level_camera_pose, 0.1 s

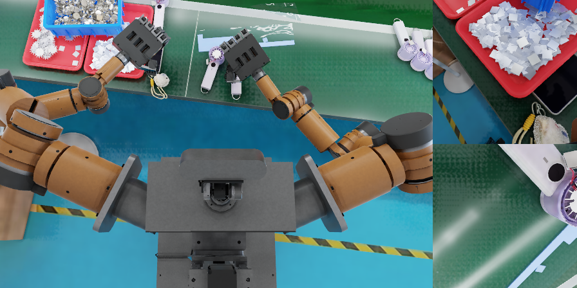R 74 1283 659, -3 95 30, -1 30 -96, 4, tips -96 -84 138, -83 -91 127, -49 -95 127, -37 -90 43, -19 -109 35. L -221 1243 649, -8 99 7, 8 -7 99, 63, tips -95 71 152, -112 136 153, -88 155 151, -37 90 42, -19 109 35. Camera 1358, 1 97 23, 100 -1 0
R519821415497595530499530404004t500500500i500500500m500500500r500500500l500500500 L445811412492599507508493599063t500500500i500500500m500500500r500500500l500500500

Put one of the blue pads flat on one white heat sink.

R516820418497595531498530405004r500500499 L445811412492599507508493599062t501501499
